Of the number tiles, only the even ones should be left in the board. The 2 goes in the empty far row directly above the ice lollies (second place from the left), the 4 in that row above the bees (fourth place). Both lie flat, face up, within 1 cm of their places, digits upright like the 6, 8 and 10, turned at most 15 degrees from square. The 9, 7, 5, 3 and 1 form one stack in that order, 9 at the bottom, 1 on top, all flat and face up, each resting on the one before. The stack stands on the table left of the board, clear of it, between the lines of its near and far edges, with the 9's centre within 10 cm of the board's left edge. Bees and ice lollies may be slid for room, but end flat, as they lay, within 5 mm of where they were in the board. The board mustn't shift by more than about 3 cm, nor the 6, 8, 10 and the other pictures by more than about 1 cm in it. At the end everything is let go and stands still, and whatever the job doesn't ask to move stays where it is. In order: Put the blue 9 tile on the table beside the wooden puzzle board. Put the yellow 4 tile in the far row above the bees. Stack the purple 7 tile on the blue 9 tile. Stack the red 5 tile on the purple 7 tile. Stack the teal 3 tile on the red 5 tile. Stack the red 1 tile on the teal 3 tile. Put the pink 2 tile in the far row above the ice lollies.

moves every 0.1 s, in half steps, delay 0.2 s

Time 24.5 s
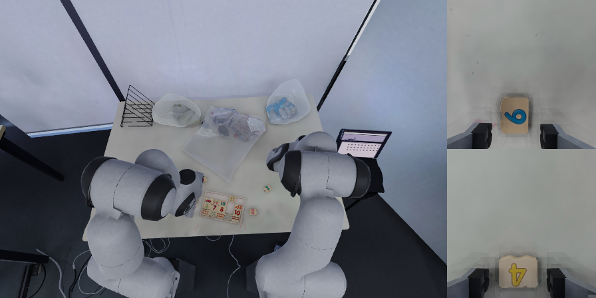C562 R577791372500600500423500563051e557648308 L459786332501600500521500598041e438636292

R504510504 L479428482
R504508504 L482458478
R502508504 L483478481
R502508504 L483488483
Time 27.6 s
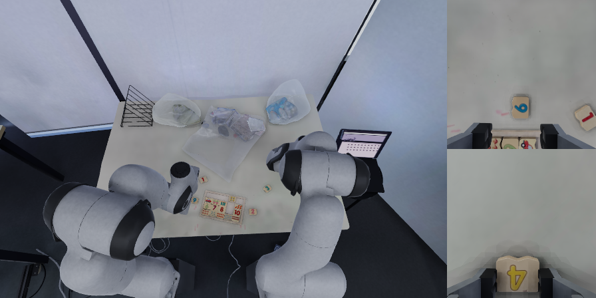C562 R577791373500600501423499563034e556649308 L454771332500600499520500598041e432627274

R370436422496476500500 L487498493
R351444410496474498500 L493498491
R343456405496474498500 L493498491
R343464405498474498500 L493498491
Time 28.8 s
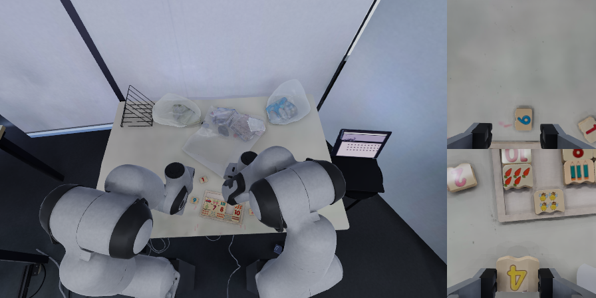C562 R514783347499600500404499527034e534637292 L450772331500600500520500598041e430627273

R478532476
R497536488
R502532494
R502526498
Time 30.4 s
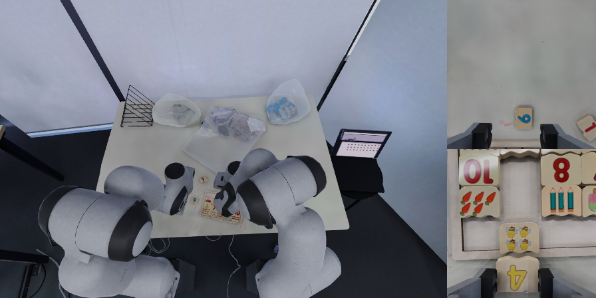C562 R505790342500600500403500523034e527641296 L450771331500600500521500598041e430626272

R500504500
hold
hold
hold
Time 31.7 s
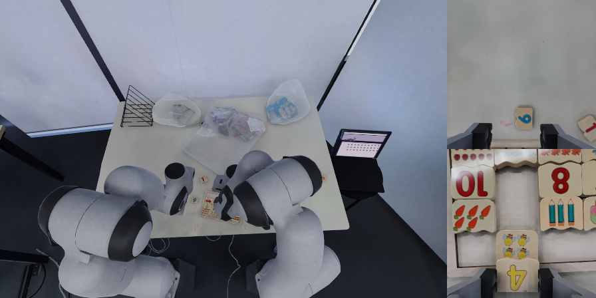C562 R504791339500600500403500524034e525642296 L450771331500600500521500598041e430626273

R501496492
R501496492
R503496492
R502496494
R502496494
R502496494
R502496494
R502496494
R502496494
R502496494
R502496494
R500496496
hold
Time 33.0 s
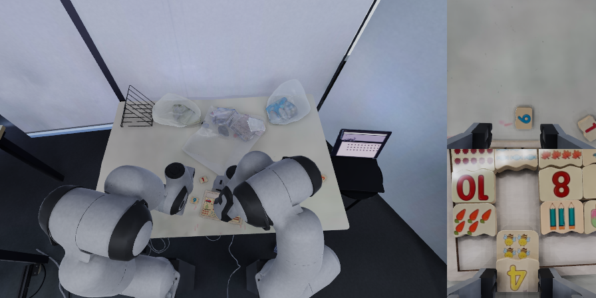C562 R504791338500600500403500525034e525641295 L451771331500600500520500598041e430626273

R498496502
R498496504
R500498504
hold
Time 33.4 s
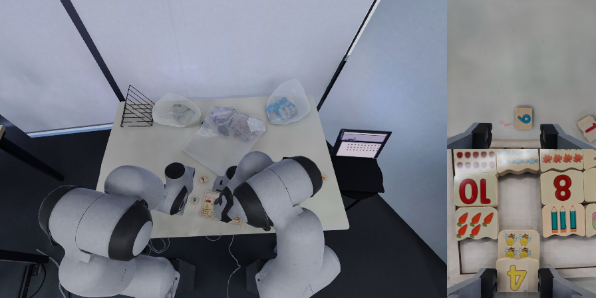C562 R504791337500600500403500525034e525641295 L451771331500600500520500598041e430626273

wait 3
R498500498500510500500
R498500494500520500500
R497500486500520500500
R496502478500516500500
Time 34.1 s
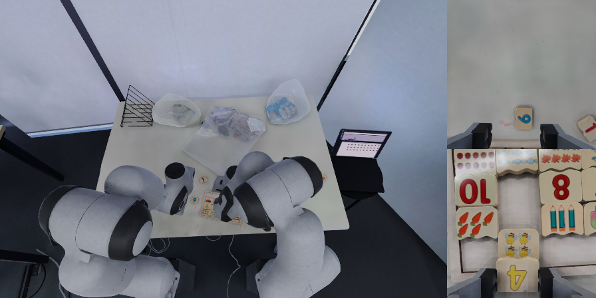C562 R504791337500600500404500527034e525641295 L451771331500600500520500598041e430626273

R496500478500512500500
R496500480502510500500
R497498486502506502500
R497498490
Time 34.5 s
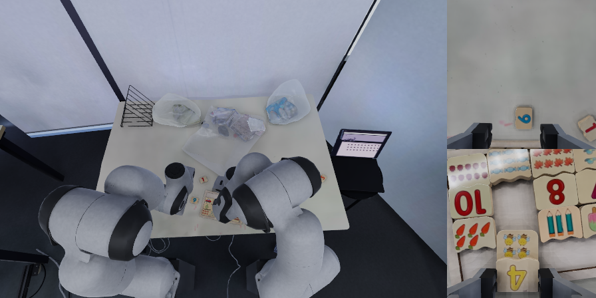C562 R504791335501600499406501533034e524641294 L451771331500600500520500598041e430626273

R498498494
R498498496
hold
hold
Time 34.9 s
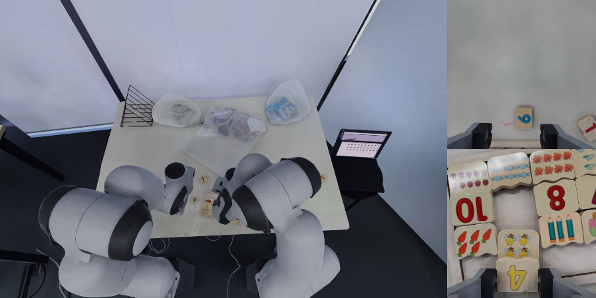C562 R504791334501600498406501534034e524641294 L451771331500600500520500598041e430626273

hold
hold
hold
hold
hold
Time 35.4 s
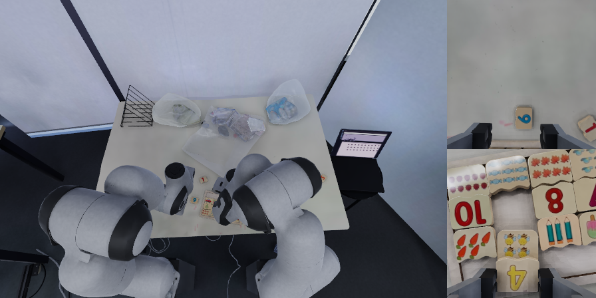C562 R503791334500600499406500535034e524640294 L451771331500600500520500598041e430626273

hold
hold
R498502500500484500500
R496502500500468500500
R494502498500466498500
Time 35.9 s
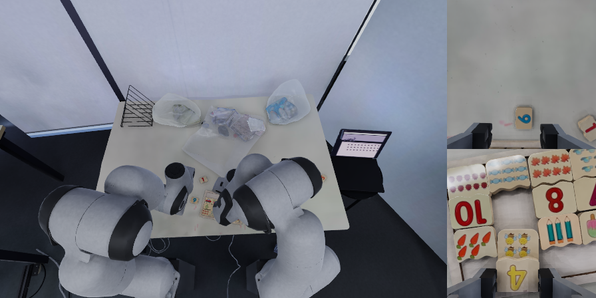C562 R504791334500600500406500535034e524640294 L451771331500600500520500598041e430626273

R494502498500472498500
R496502498500480498500
R496502498500484498500
R498502498500488498500
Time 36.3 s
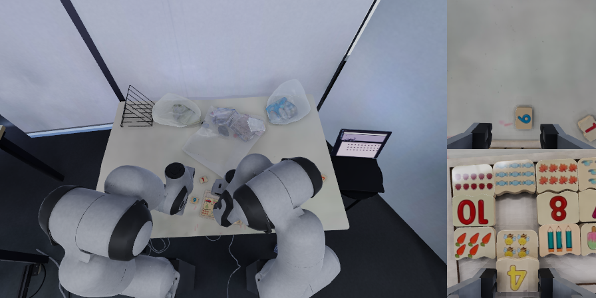C562 R502791333500600500403500525034e525640294 L451771331500600500520500598041e430626273

R498504498500490500500
R500504500500492500500
R502504500500492498500
R502504500500492498500
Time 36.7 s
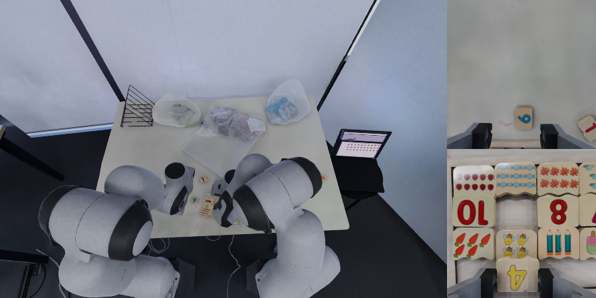C562 R502791333500600500402500522034e524640294 L451771331500600500520500598041e430626273

R504504502500492498500
R504504502500494498500
R504504502
R504504502
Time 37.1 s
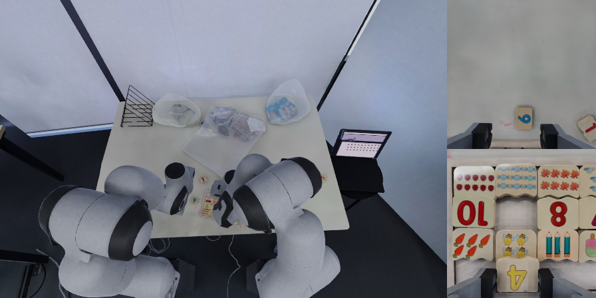C562 R502791333500600500402500520034e524640294 L451771331500600500520500598041e430626273

hold
hold
hold
hold
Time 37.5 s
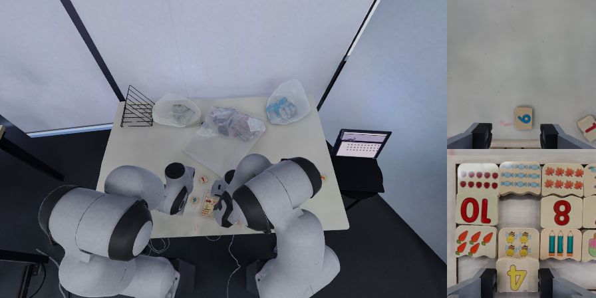C562 R502791333500600500402500519034e524640294 L451771331500600500520500598041e430626273

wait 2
R496502506
R493502510
R495504508
R496504506
R498504504
R498504506
R496502506
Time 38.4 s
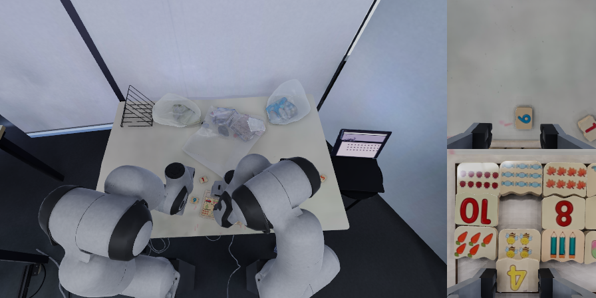C562 R502791333500600500402501518034e524641294 L451771331500600500520500598041e430626273

R496502506
R496502506
R496502506
R498502504
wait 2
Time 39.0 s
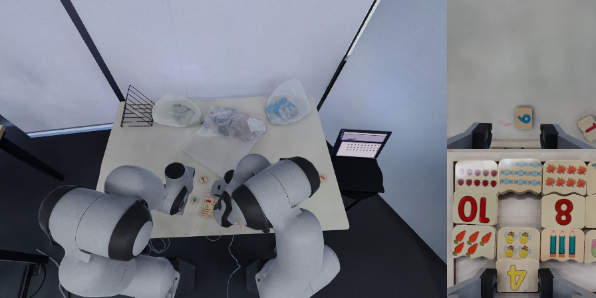C562 R502792333500600500402500518034e524641294 L451771331500600500520500598041e430626273

hold
R500500500500502500515
R500500500500502500515
R500500500500502500511
hold
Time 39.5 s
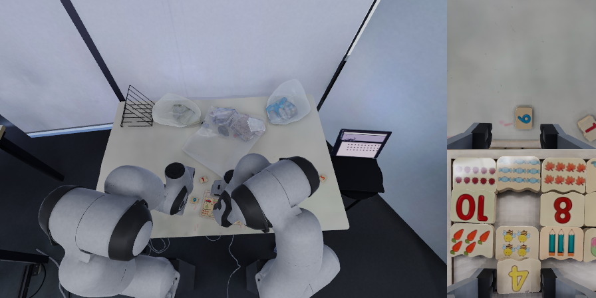C562 R502792333500600500402500518044e523641294 L451771331500600500520500598041e430626273

hold
hold
hold
hold
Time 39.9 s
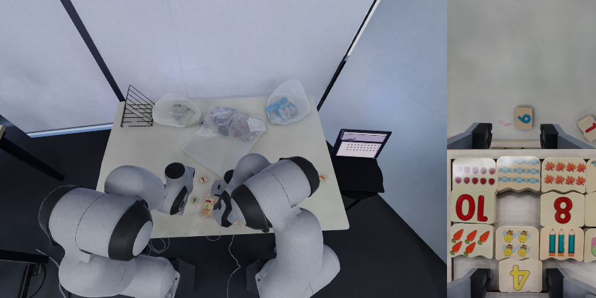C562 R502792333500600500402500519048e523641294 L451771331500600500520500598041e430626273

R502480496
R505462490
R522448496500502500493
R540436497500504500493
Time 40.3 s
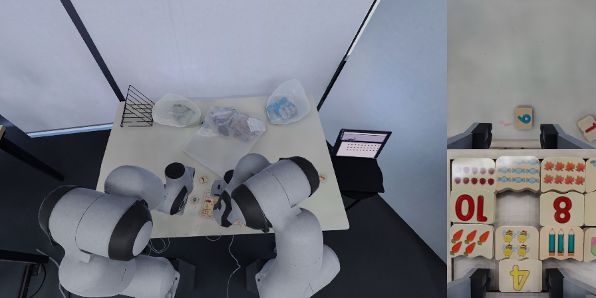C562 R502792334500600500402500519048e524641294 L451771331500600500520500598041e430626273

R586436505498510500500 L508508497500500500468
R625436512498516500500 L517514493500500500468
R667446521496520500500 L543530483500500500482
R691452525496522500500 L564546475
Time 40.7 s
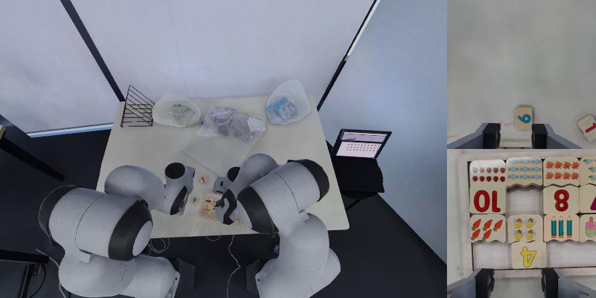C562 R507786336500600502403499524041e528638291 L451771331500600500520500598016e431627273

R699462526496524500500 L597560465500500500506
R697468525496524500500 L620570459
R691476525496524502500 L626568460
R684480529496524502500 L623562464500496498500
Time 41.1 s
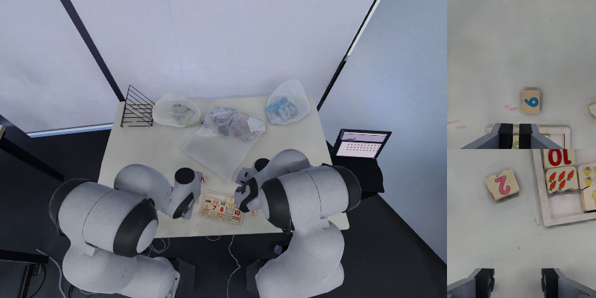C562 R534782343501600502407500537041e541634289 L460775326499600499521501598005e434628276

R682484536496524502500 L594550477
R681490540496524504500 L567538491
R683498544496524504500e579520520 L534538505
R683508546496524504500e582530530 L513540513
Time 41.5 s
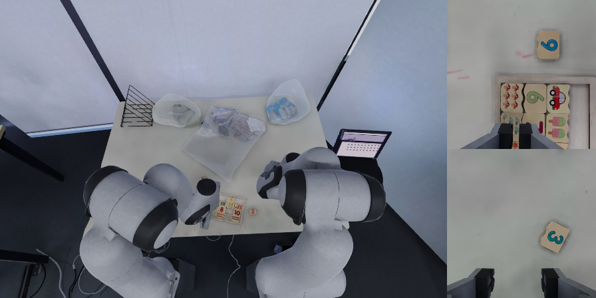C562 R564779348502600502414500551041e553634290 L478782318498600498520502598005e444632282

R683516548496524504500 L501540516
R681522550496522504500 L499538514
R663526551496520506500 L499530512
R649530548496518506500 L501524512
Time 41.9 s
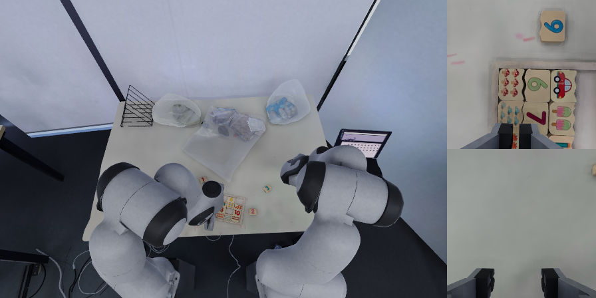C562 R593778354502600502423500564041e564637292 L481785318498600498519502598005e448635285

R609532539496512506500 L503516510
R574534530496508506500 L503514510
R536538521498502506500 L501512510
R513538513498498506500 L501512510
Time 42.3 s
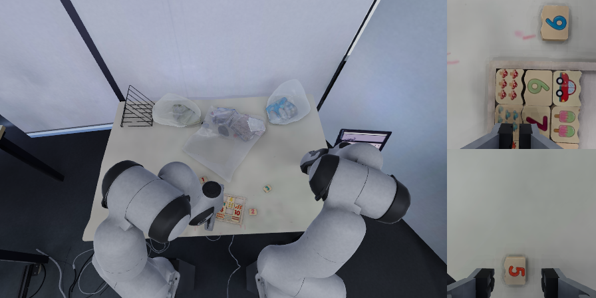C562 R615781359503600501430501571041e573643297 L481787318498600498519502598005e450636287

R502532506498498506500 L499512508
R498524504500496506500 L500510506
R498514506500496506500 L502506502
R498504506
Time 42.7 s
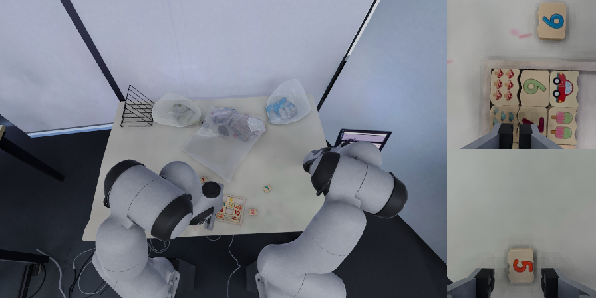C562 R619787361502600499431502573041e576648301 L481788319499600499519501598005e451637288

R498500506
R498498506
R498498504 L498496500
R496498504 L498496500
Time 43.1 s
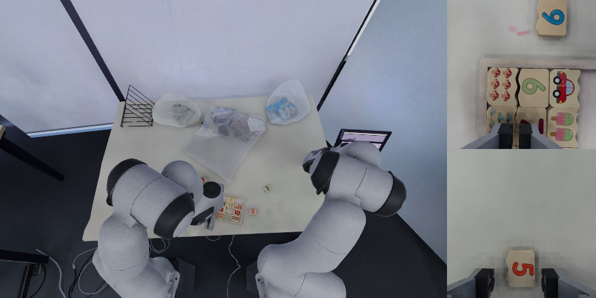C562 R619788361502600499431502572041e577649302 L481789319499600499519501598005e452638289

R498498502 L498496500
L498496500
L498496500
L498496500
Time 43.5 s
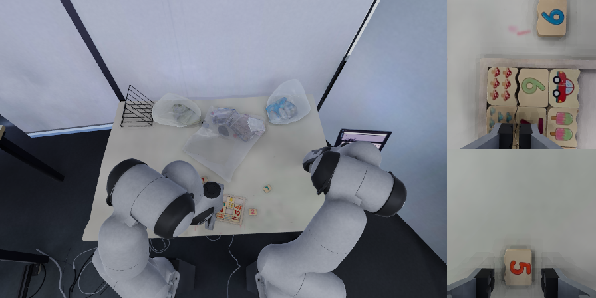C562 R619788362501600500430500571041e577649302 L481789319499600499519501598005e452638289

L498496500
L498496500
L498496500
R498508500 L498502500
